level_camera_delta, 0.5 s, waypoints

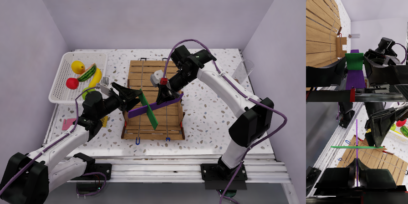R 21 616 356, -77 54 -34, -44 -6 90, 4. L -68 637 395, 71 15 69, 18 -98 3, 61. Camera 850, 0 87 50, 100 0 0

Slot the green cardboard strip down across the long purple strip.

R500500500500500500496 L482494499499500501526
